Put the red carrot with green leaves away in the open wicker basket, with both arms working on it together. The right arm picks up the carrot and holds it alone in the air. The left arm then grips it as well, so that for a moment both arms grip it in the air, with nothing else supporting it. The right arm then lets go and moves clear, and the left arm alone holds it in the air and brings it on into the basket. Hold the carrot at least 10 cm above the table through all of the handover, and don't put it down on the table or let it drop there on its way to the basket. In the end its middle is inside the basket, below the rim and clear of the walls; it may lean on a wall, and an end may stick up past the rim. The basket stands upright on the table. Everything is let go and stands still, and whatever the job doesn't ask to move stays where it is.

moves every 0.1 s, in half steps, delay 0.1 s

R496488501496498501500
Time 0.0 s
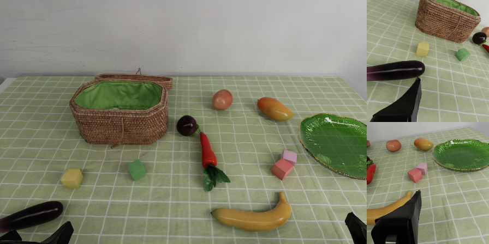C543 R584597292502537593599511493100 L440599288511543590596472501099

R494476503492496501500
R484444513483494505500
R476418523475492507500
R466398545467488506500
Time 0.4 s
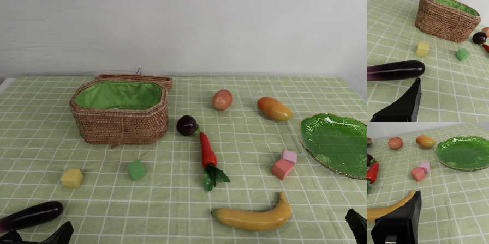C543 R583593293499544590599513494100 L440599288511543590596472501099

R453394564463486507500
R450416570464486505500
R454438568468488504500
R459456565472492501500
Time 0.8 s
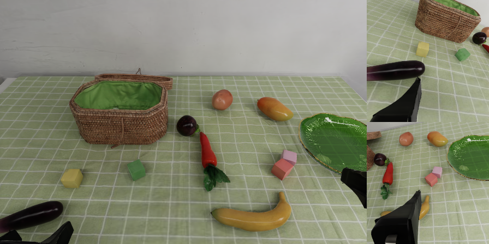C543 R576577302490560579599517499100 L440599288511543590596472501099

R470470548480494500500
R464478549482494499494
R458482557480494500494
R452482568478494500500
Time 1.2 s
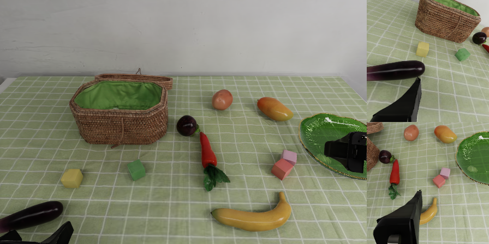C543 R570572311487570570598517501096 L440599288511543590596472501099

R465486553484494499500
R463494552484494499500
R453502555479494498500
R443502566479494498500
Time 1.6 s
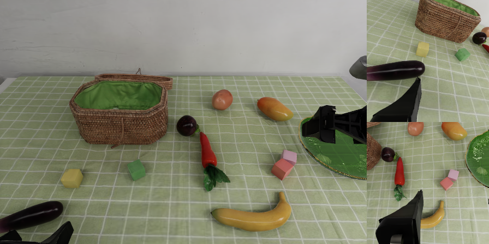C543 R563571320486578561599517502095 L440599288511543590596472501099

R457504551484496499500
R456512547484496499492
R450518550484494499492
R439522556481494497500
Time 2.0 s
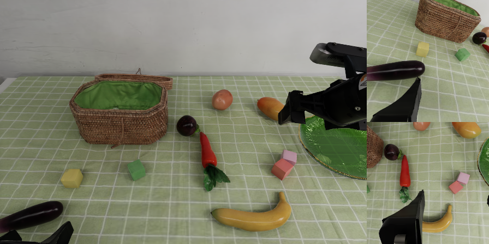C543 R556573329485584552599515504089 L440599288511543590596472501099

R453518543486496499500
R452524539485496497495
R448530540483496497495
R439538546481496497500
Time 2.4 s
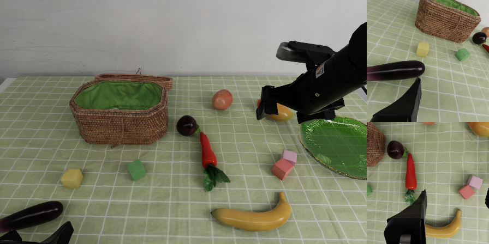C543 R547577337485589544599514505084 L440599288511543590596472501099

R454530535486496499500
R453534529485496497495
R449540530485496497495
R439550534483496495500
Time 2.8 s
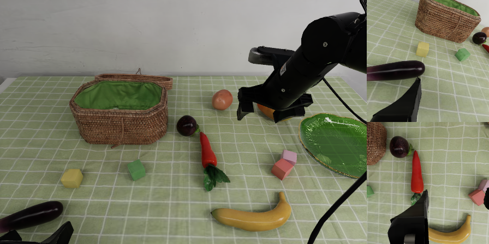C543 R539583343486593535599513506080 L440599288511543590596472501099

R454540525487498496500
R455544519487498496500
R453548519487496496500
R447552520485496495500
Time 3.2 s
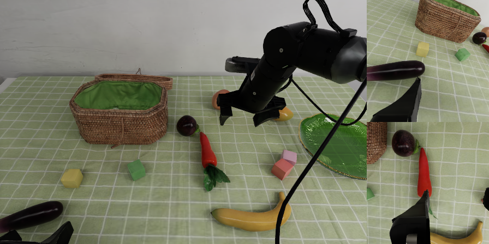C543 R531591348487595527599511507079 L440599288511543590596472501099

R456546514487496496500
R463540509489498496500
R471534506491498498500
R472530505491498498500
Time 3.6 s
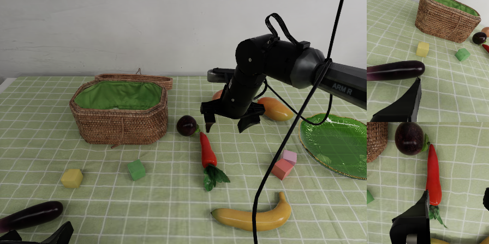C543 R524600350489597520599509509079 L440599288511543590596472501099

R476526504493498497500
R480520504
R484516501496500499500
R488510502
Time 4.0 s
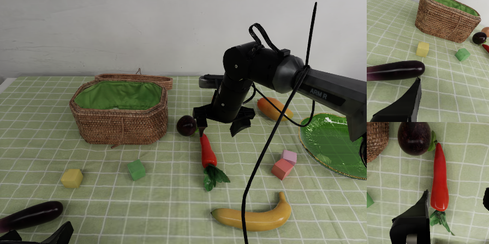C543 R521604351490598517599508510079 L440599288511543590596472501099

R488508502
R488510500496500499500
R488512500
R489510498
